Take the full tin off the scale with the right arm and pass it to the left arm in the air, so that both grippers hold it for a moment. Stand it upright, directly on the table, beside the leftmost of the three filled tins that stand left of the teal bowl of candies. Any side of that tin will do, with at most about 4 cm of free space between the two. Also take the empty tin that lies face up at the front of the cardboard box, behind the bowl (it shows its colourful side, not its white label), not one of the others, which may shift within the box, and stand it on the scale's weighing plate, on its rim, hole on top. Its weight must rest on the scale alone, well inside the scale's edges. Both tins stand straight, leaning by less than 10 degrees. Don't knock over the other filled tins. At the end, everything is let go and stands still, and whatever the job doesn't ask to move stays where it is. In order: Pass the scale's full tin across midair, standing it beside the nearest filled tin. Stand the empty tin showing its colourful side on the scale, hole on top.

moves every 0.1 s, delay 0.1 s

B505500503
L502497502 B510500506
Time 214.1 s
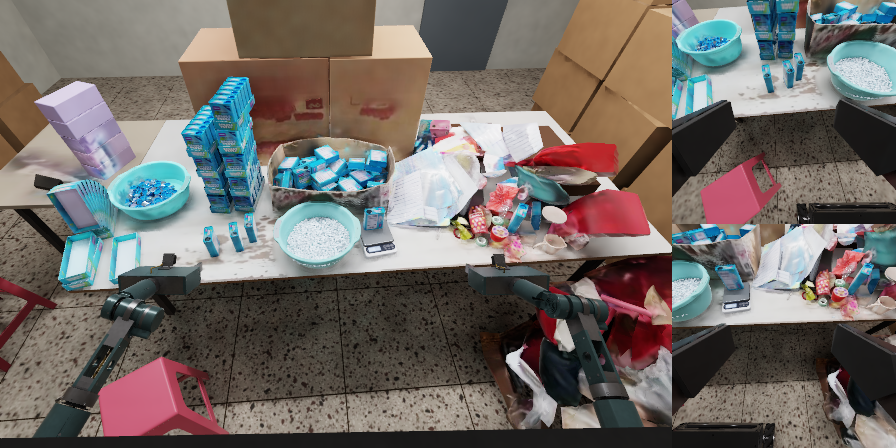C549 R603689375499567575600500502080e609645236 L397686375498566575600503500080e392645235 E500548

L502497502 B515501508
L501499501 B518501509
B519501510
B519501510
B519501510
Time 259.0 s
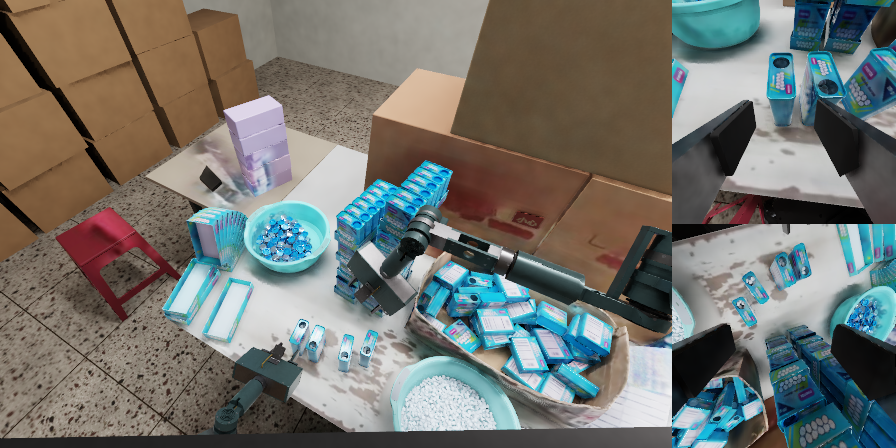C549 R525686347478596516436473572079e618606299 L467732330528565571593500463047e392643228 E500548

R596546506496505492500e541501480
R595538498497504492500e537498480
R629547493496504489500e548495471
R638543487495506487500e546492470
R584522488497504493500e528494481
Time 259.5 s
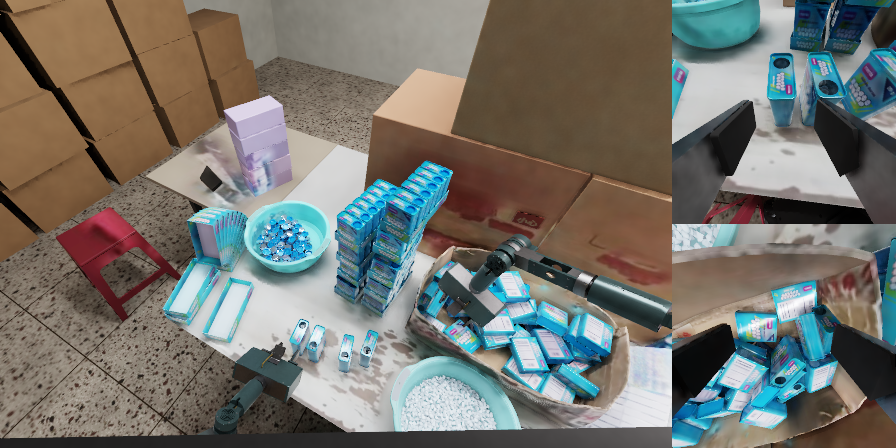C549 R591714350499600510439492579079e644606287 L468732331528564571593500463047e393643228 E500548

R532508494499502498500e511497492
R506502499
hold
hold
hold
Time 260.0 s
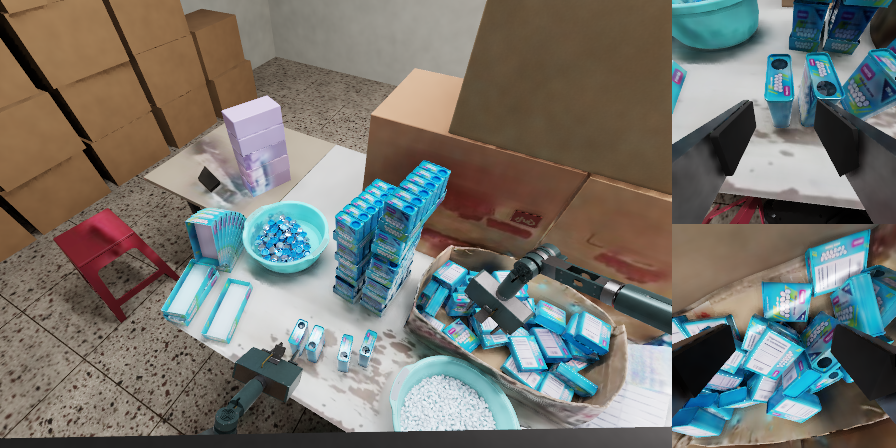C549 R605718348503600508441495581079e650605283 L468732331528564571593500463047e392643228 E500548

hold
R499503500e498501501
R497511500499500501500e493504503
R494521500497500502500e486507506
R492529501497500502500e479510509
R491534501497500503500e475511510
R492537500497501503500e471512510
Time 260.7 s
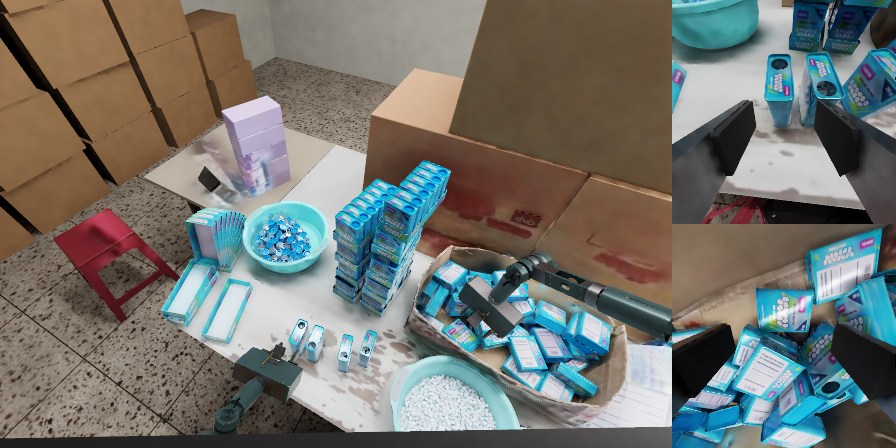C549 R603728348499600504441496581079e643609285 L468732331528564571593500463047e392643228 E500548

R494536500e469512510
R495533500e469511509
R498528500e470509508
R500523500e473507506
R502517500500501499500e479505504
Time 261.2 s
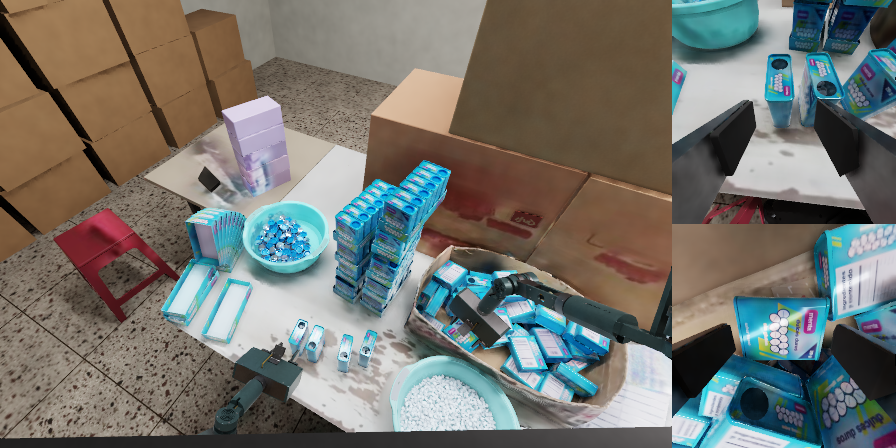C549 R601745348497600502442496581079e628614289 L468732331528564571593500463047e392643228 E500548

R500510500e486503503
R499504500e494501501
hold
hold
hold
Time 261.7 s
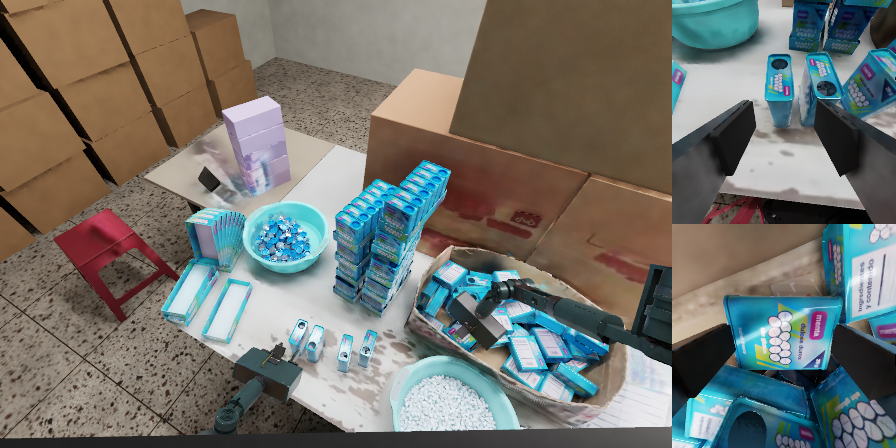C549 R601749348498600502443497582079e622615291 L468732331528564571593500463047e392643228 E500548

hold
R502502501497500499488
R503505503495500497488
R501505503497501498500
R496503502
R499502500
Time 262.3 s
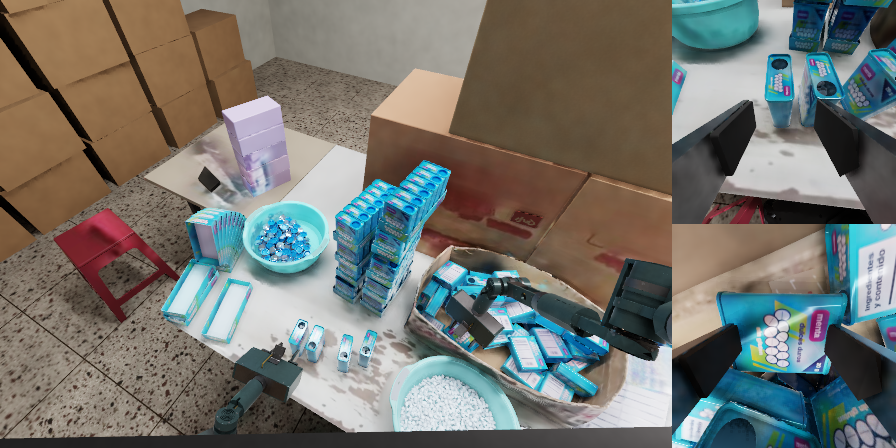C549 R601751349500600498442502582069e612615294 L468732331528564571593500463047e392643228 E500548

R499502500
R500502500
R500502500
R500502500
R499502500
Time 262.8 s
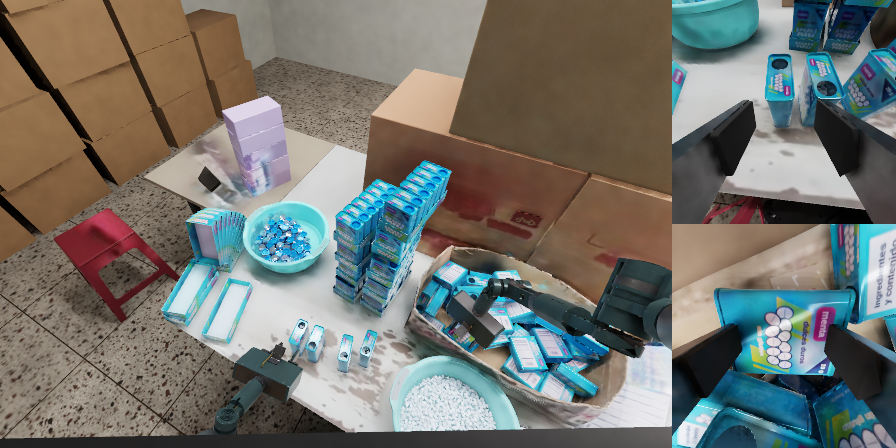C549 R602752349500600498443502582068e607615295 L468732331528564571593500463047e392643228 E500548

hold
R499502500
R497501498500496500500
R495501496500493500500
R498501496500493500500
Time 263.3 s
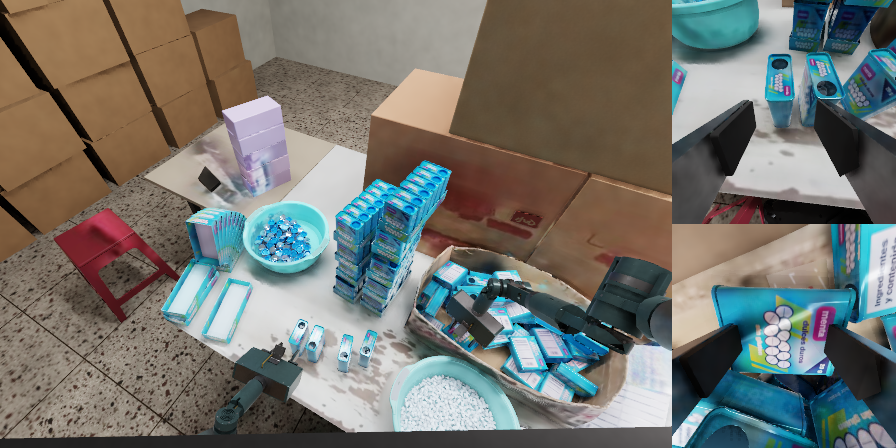C549 R601752350500600499440501580068e605614295 L468732331528564571593500463047e392643228 E500548

R500501494500493499500
R499500496500494499500
R499501496500494500500
R498500498500496500500
R499500497500496500500
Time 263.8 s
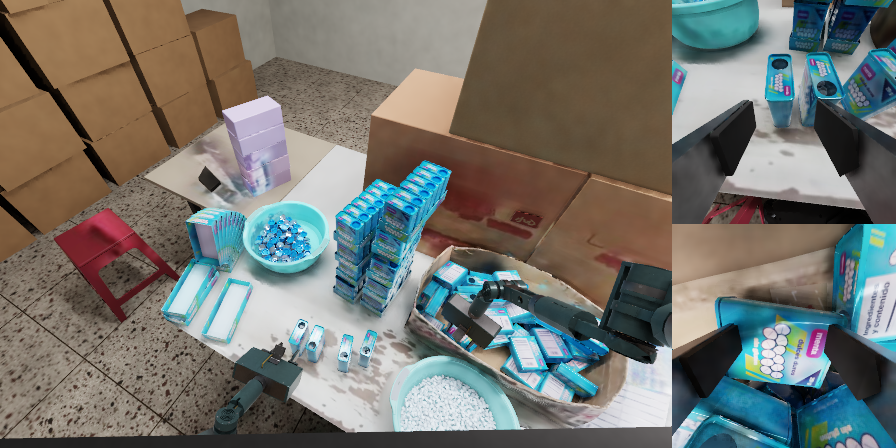C549 R599752348501600499431501573068e612616293 L468732331528564571593500463047e392643228 E500548

R498501496500494500500
R498501496500494500500
R497500497500494500500
R499500497500496500500
R499501497499496500500
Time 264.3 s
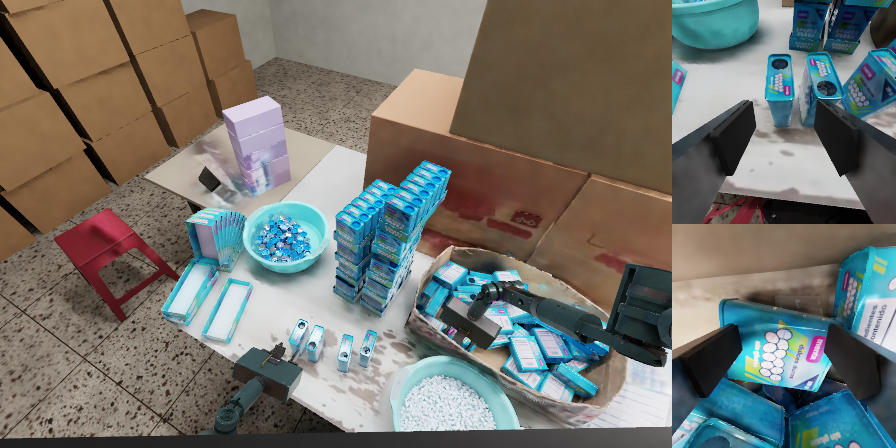C549 R598752347501600500425501566068e615616292 L468732331528564571593500463047e392643228 E500548

R499501497499494500500
R498500497500494500500
R497500496500494500500
R498500496500495500500
R500500498
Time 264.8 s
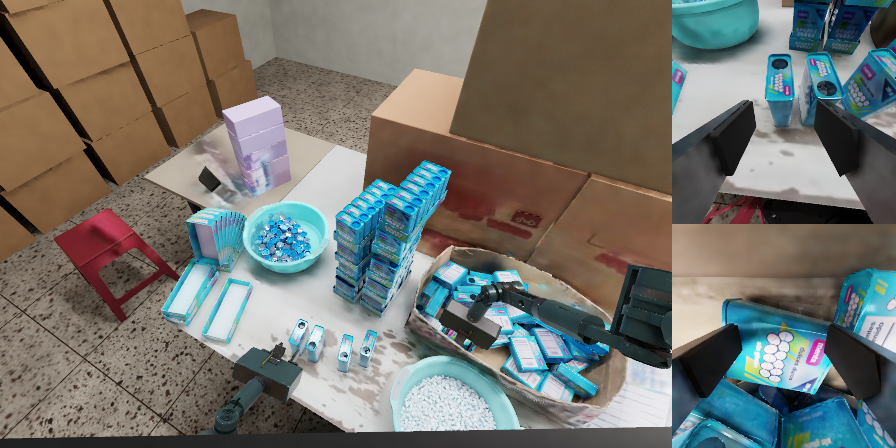C549 R597752345501600499419501558068e616616291 L468732331528564571593500463047e392643228 E500548

hold
hold
hold
R500497500
R500493500
R502494501500504500500
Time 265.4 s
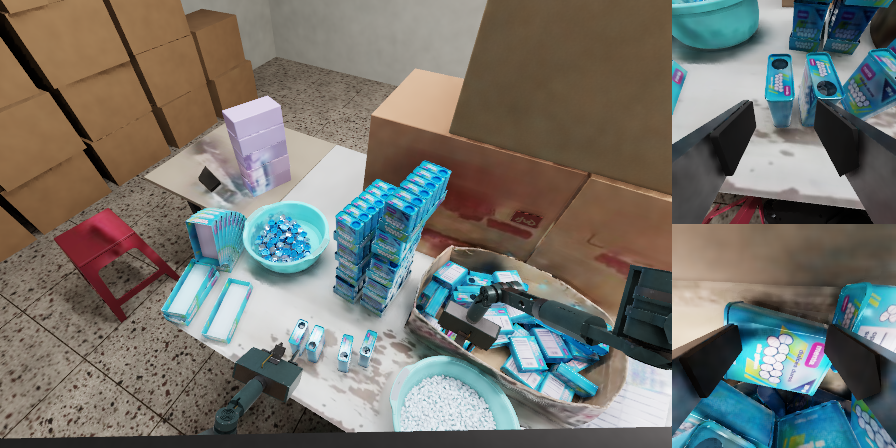C549 R596752344501600499417501556068e617616291 L468732331528564571593500463047e392643228 E500548

R504497503500507500500
R504498504500507500500
R503499504500506500500
R503499503500505499500
R502498503500506499500
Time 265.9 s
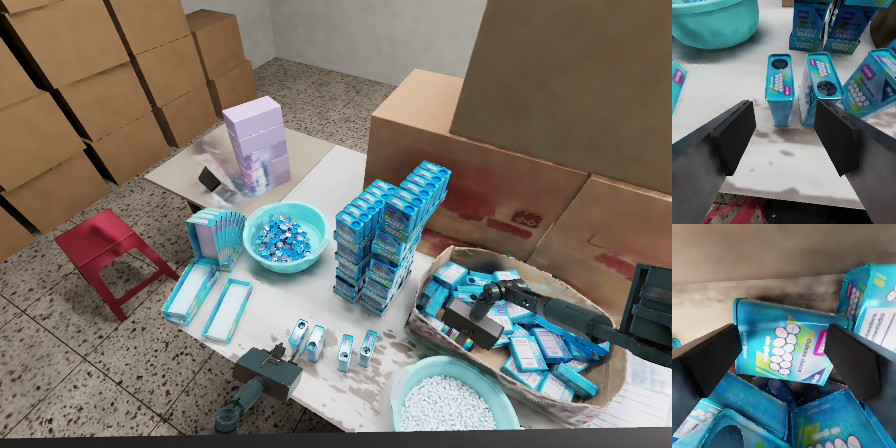C549 R599751345501600498424502564068e619616291 L468732331528564571593500463047e392643228 E500548

R503499503500506500500
R503499503500505500500
R503499503500506500500
R502498504500506500500
R502499503500505500500
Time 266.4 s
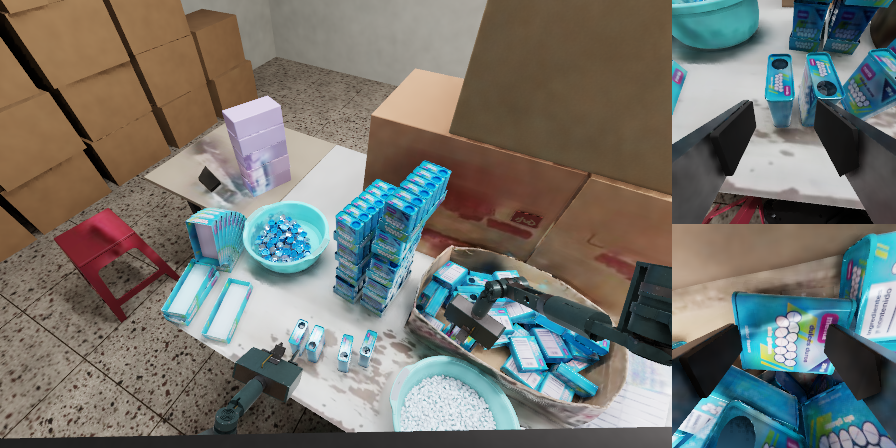C549 R600750346502600498431503572068e618615292 L468732331528564571593500463047e392643228 E500548

R501501502
R500503501
R499503500
hold
hold
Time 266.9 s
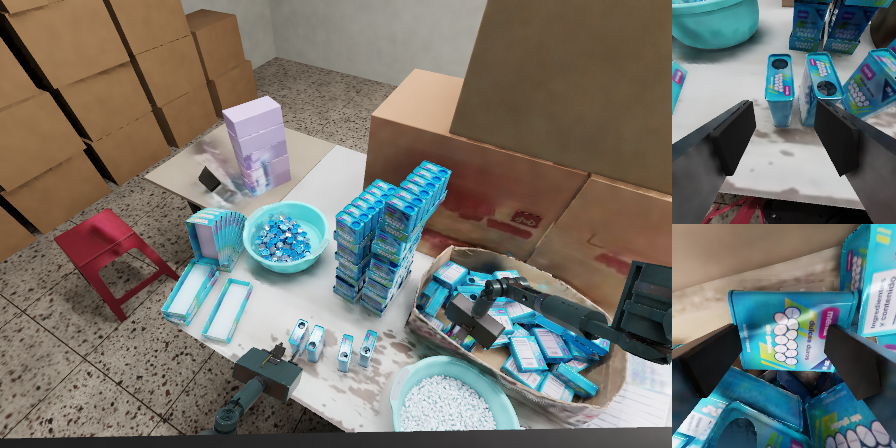C549 R601750347502600498434503575068e616615292 L468732331528564571593500463047e392643228 E500548

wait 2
R498501502
R497502505
R496501503
R497501501e499500500
hold
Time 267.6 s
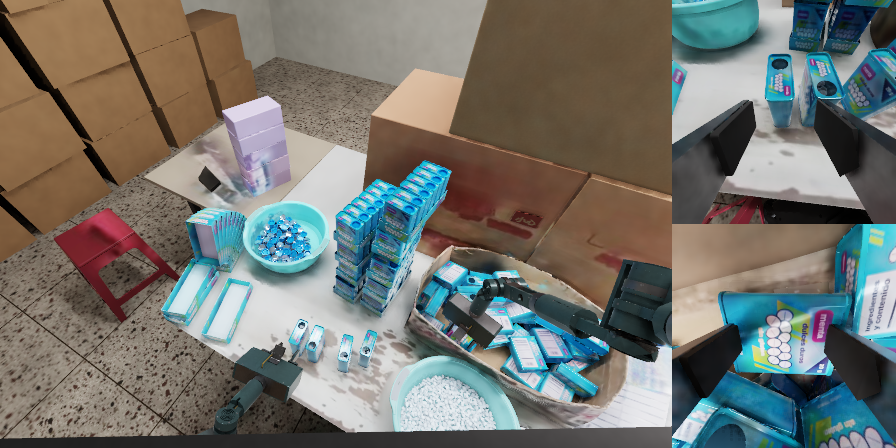C549 R599751348501600498433503574068e612615293 L468732331528564571593500463047e392643228 E500548

R499501501
R500502500
R500502500
R499502500
R499502500
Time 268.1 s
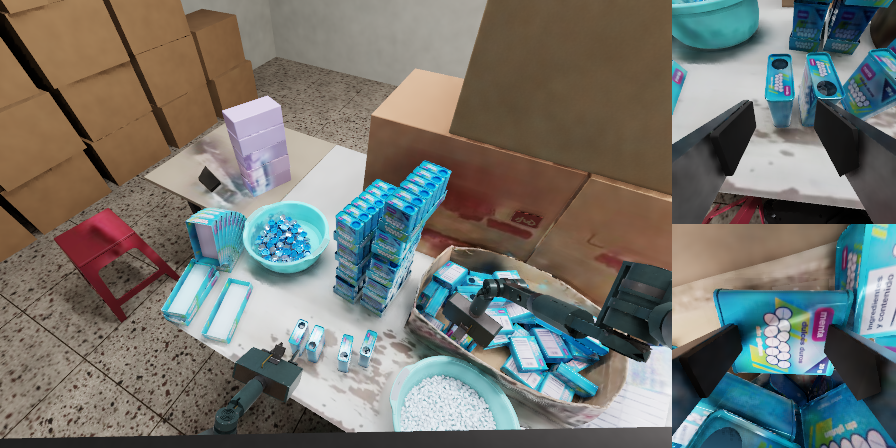C549 R600752348501600498434503575068e610616293 L468732331528564571593500463047e392643228 E500548

R500502500
R499501499501498500500
R498501498501496500500
R500501496500496500500e506501498
R500500497500496500500
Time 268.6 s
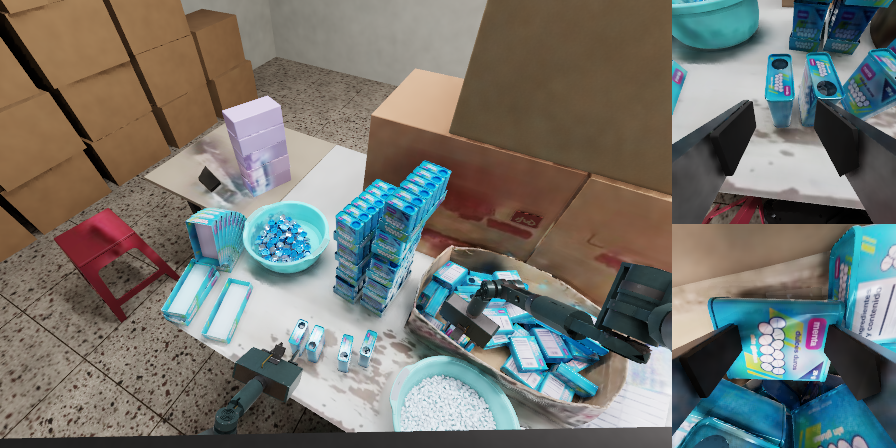C549 R598752349500600499431501573068e610616293 L468732331528564571593500463047e392643228 E500548

R500501497500495500500
R500501496500496500500
R499500497500495500500
R499500497499495500500
R499501496499496500500
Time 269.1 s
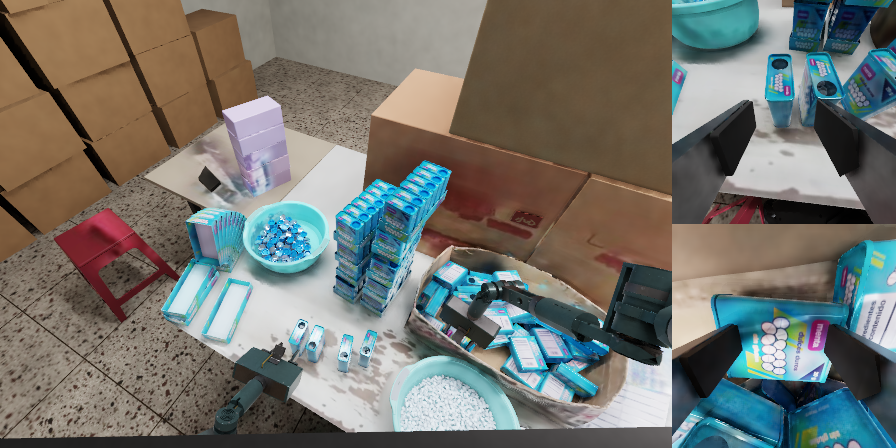C549 R598752347501600499425501567068e613616292 L468732331528564571593500463047e392643228 E500548

R497501497500496500500
R499501497500495500500
R499500496500495500500
R499500496500496499500
R500501496500496499500
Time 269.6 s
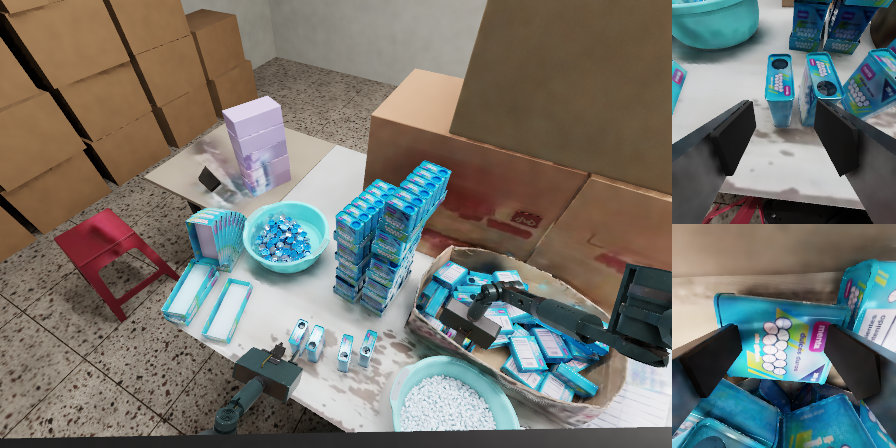C549 R597752346501600499421501561068e615616291 L468732331528564571593500463047e392643228 E500548

hold
hold
hold
hold
R500495500
R500490500
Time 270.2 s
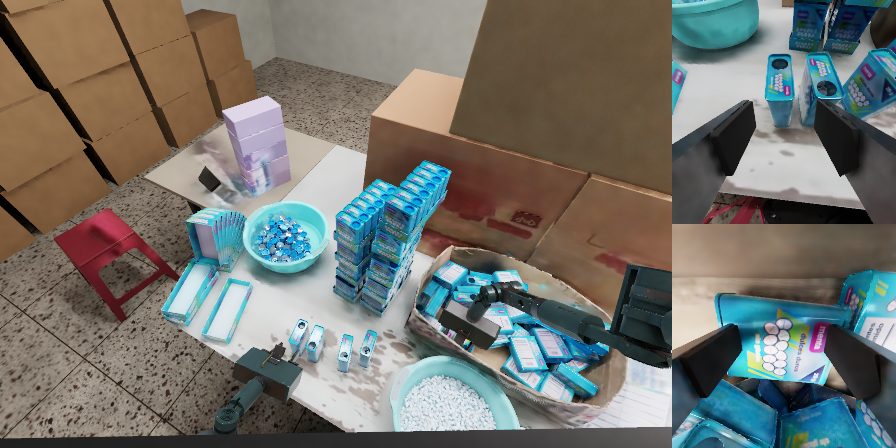C549 R597752345501600499419501558068e617616291 L468732331528564571593500463047e392643228 E500548

R506494497502501502462
R511499494503502504462
R515500493502503504483
R514501493502503503500
R512501493503502503500
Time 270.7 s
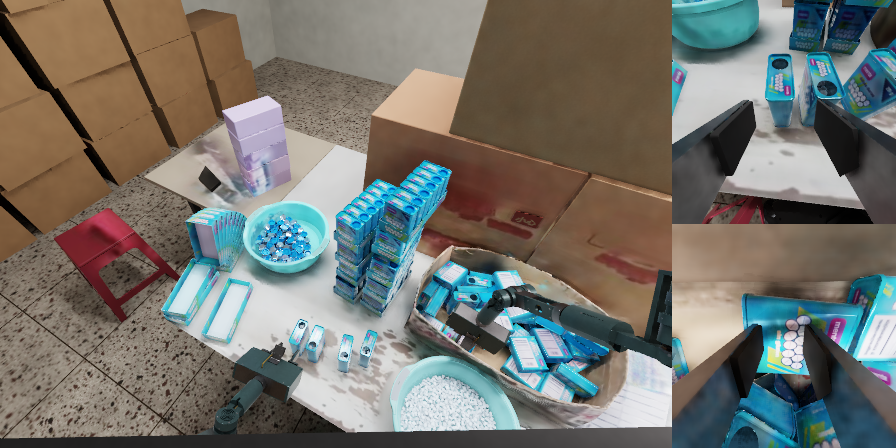C549 R601750342497600502420496560031e628615287 L468732331528564571593500463047e392643228 E500548

R509500495503502503500
R510500495502502502500
R509500496502502502500
R508500496502502502500
R507500496501502502500
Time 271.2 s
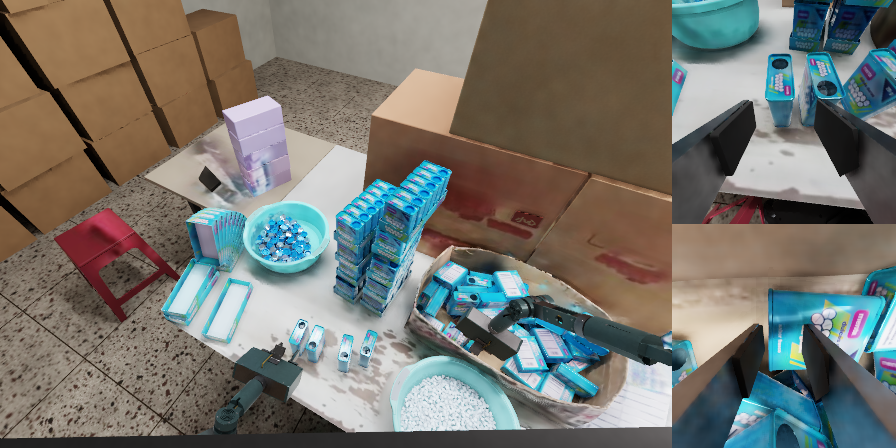C549 R606751340492599507422490562030e637615283 L468732331528564571593500463047e392643228 E500548

R507500496501501502500
R506500497502501502500
R506500497
R505500498501501501500
R504500499
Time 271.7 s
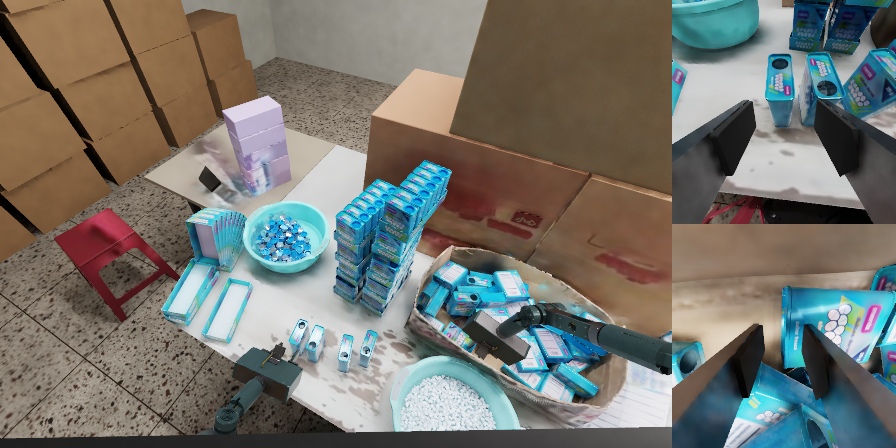C549 R609751338489599509424486564030e641615279 L468732331528564571593500463047e392643228 E500548

R504500498501501502500
R503500498
R505500497501501501500
R503500499
R503501499
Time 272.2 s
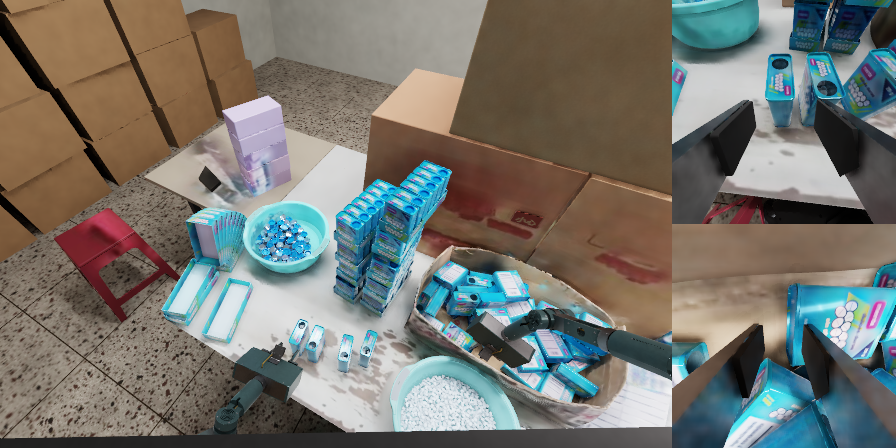C549 R611751337487598511425483564030e644615277 L468732331528564571593500463047e392643228 E500548

R502502499
R502503498
R502503498
R502502499
R502502499
